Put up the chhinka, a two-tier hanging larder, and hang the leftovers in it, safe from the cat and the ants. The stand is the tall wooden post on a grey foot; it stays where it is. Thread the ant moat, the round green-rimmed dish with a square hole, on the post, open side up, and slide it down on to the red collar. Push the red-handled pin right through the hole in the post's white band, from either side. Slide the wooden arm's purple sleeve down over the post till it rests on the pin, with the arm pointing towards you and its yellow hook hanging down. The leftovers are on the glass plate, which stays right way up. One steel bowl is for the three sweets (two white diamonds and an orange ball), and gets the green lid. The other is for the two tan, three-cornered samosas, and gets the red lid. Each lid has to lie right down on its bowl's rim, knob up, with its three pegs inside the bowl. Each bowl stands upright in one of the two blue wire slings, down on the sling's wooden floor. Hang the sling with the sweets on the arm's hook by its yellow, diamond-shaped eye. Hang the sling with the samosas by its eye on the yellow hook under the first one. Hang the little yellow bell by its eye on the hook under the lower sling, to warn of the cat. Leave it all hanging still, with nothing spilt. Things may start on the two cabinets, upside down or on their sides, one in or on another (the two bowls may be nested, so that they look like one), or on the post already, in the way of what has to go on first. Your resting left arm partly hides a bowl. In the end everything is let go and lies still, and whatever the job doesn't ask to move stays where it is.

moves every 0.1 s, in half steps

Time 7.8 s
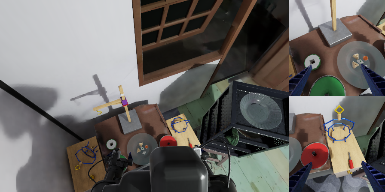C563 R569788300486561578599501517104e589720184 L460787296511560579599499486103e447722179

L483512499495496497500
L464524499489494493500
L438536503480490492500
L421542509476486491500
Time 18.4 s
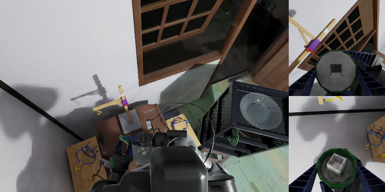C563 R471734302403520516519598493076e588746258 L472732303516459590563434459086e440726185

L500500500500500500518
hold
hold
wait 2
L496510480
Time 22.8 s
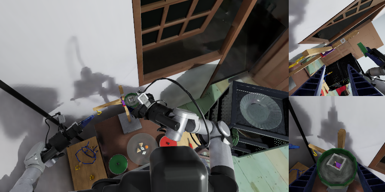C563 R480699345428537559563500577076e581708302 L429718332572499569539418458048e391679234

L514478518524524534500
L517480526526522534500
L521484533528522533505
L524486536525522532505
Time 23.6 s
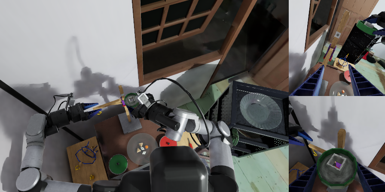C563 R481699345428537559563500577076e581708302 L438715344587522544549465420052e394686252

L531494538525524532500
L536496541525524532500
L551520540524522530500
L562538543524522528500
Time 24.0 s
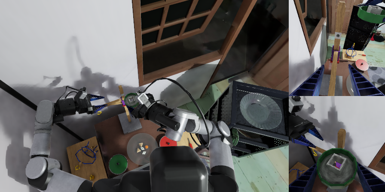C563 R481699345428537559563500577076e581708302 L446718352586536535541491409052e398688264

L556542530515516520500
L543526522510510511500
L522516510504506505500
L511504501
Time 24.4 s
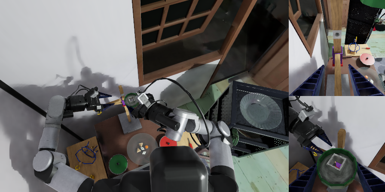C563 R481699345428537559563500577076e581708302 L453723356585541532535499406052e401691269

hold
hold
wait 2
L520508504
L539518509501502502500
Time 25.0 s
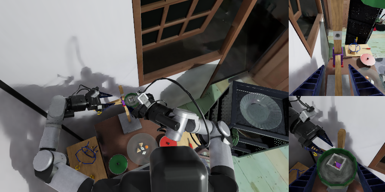C563 R481699345428537559563500577076e581708302 L455724357585541532535500406052e401691270

L547524510
L544516511
L532512508
L527510506
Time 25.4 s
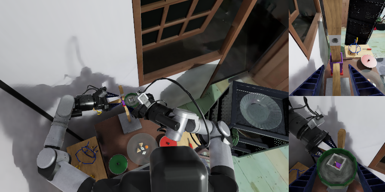C563 R481699345428537559563500577076e581708302 L462728359585542531535500406052e403693272

L523510507
L523508505
L516504505
L514504504
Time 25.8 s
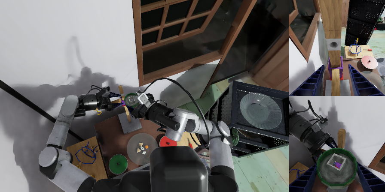C563 R481699345428537559563500577076e581708302 L466729360585542531534500406052e404694273

L512504505
L512504505
L512504505
L512504505
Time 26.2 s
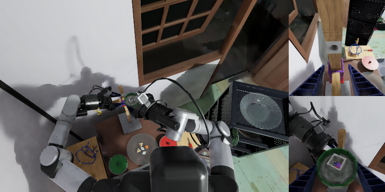C563 R481699345428537559563500577076e581708302 L468730361585542531534500406052e404695274

L511504503
L507502502500500500460
L504500501500500500460
L503498501500500500462
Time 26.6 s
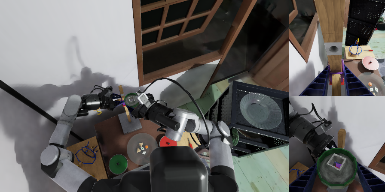C563 R481699345428537559563500577076e581708302 L469731361585542531535500406028e405695274

L503498501500500500473
L503498501500500500473
L503498501500500500473
L502498499
L502500499
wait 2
L502486499499500503490
L503474501
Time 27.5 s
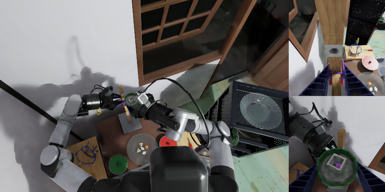C563 R481699345428537559563500577076e581708302 L469729361584543531535499406029e405694274

L503450501
L502436499
L502424499
L502422499
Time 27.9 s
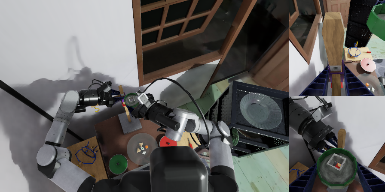C563 R481699345428537559563500577076e581708302 L469717361584544531535499406029e404688275

L502420499
L502418499
L502418499
L502418499
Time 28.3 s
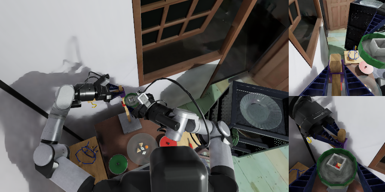C563 R481699345428537559563500577076e581708302 L469702361584544531535499406029e405682276

L502416499
L502416499
L502418499
L502420499
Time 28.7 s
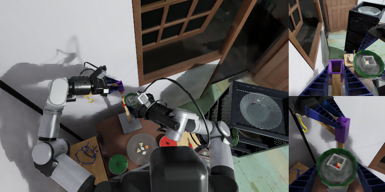C563 R481699345428537559563500577076e581708302 L469686361584544531535500406029e407675278

L502422499
L502422499e524450515
L470446493501494502490e501458489
L438470484501490504490
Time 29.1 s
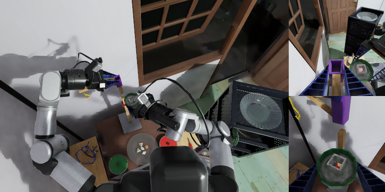C563 R481699345428537559563500577076e581708302 L466673360584544533536500407029e409668278

L451488486500492500490
L458516488499490498490
L450540487501486497490
L448546488501486497490
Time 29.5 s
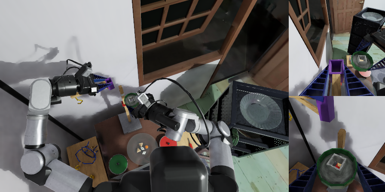C563 R481699345428537559563500577076e581708302 L457676357582541540544500410029e402668269

L461556490501488497490
L467564494501486497490
L467574494501486497490
L479546494499492498490
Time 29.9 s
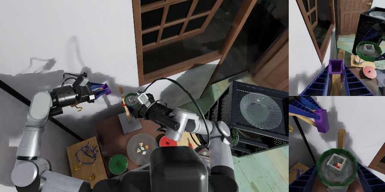C563 R481699345428537559563500577076e581708302 L451688356579538547551501414029e397670258

L477548495499492498490
L472554499503488497490
L465576495501486497490
L477546495499492498490
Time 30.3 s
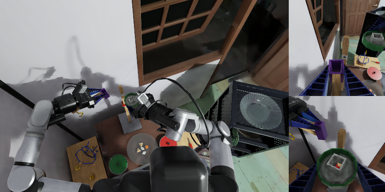C563 R481699345428537559563500577076e581708302 L447698356577535554557501418029e395669252

L477548495499490498490
L472556497503486497490
L466576492499486496490
L477548495499492498490
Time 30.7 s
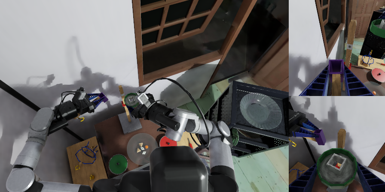C563 R481699345428537559563500577076e581708302 L442708355573531561564500423029e394669248

L477548495499492498490
L472556497503488497490
L467574494501486496490
L479548494499492498490
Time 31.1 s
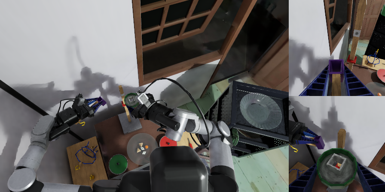C563 R481699345428537559563500577076e581708302 L437719355569528566569500428029e393672247

L479544494499492498490
L472554497503488497490
L468574493501486496490
L480544496499492496490
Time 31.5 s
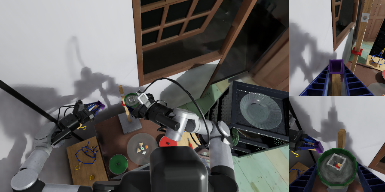C563 R481699345428537559563500577076e581708302 L433730354565525572574498433029e392677246

L479536499501492497490
L475540500503490497490
L475548495499490498490
L479534499502492499490
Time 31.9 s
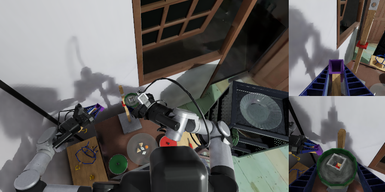C563 R481699345428537559563500577076e581708302 L429737354561523576578497438029e392683245

L483528499502494499490
L487518498
L487512500500496500490
L487512500
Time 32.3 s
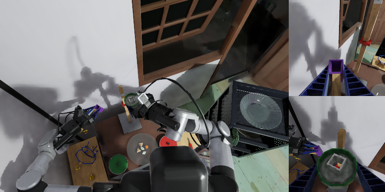C563 R481699345428537559563500577076e581708302 L427741353559522578580497440029e392686244

L489516499502496499490
L489514499
L491512497e501504502
L489510499
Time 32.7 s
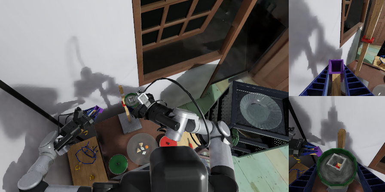C563 R481699345428537559563500577076e581708302 L426744353558521579581497441029e392688244

L491512499500498500490
L492508501
L495506497
L496502499
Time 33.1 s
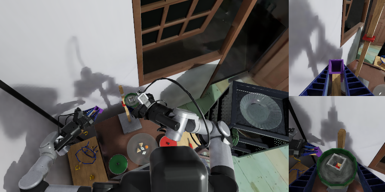C563 R481699345428537559563500577076e581707303 L425745353558521579581496442029e392689244

L496502499
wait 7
R493482511
R485464519
R480448528498502501490
